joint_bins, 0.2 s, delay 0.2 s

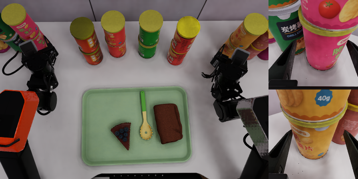R joints 10 123 -42 -65 -35 8, 483 -343 58, 86 -46 -22, -47 -88 1, 77. L joints -3 127 -52 -64 30 -8, 523 372 60, 87 44 -22, 45 -89 -1, 77. Camera 159 18 845, 24 0 -97, -1 -100 0

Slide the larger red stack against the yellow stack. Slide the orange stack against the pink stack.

134 121 135 131 128 131 229 122 120 139 127 128 127 235
